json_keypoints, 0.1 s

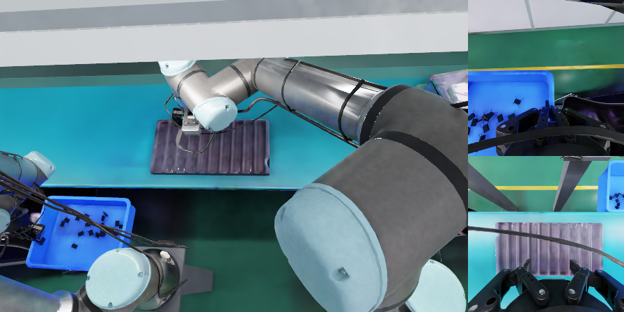R 406 176 98, 0 -1 -100, 0 100 -1, 87. L 98 734 -77, -34 -7 -94, 1 100 -7, 5. Camera 2 3 867, 38 10 -92, 4 -99 -9
{"right": {"points": [405.8, 176.4, 217.8, 405.6, 121.9, 98.1, 405.8, 229.4, 97.5]}, "left": {"points": [138.7, 742.0, 35.5, 97.9, 746.8, -78.0, 97.8, 721.4, -76.2]}}

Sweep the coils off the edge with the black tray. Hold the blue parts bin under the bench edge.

{"right": {"points": [405.9, 176.5, 217.6, 405.7, 122.0, 97.9, 405.8, 229.5, 97.3]}, "left": {"points": [138.3, 743.1, 37.2, 97.3, 745.3, -76.0, 97.1, 725.1, -74.5]}}
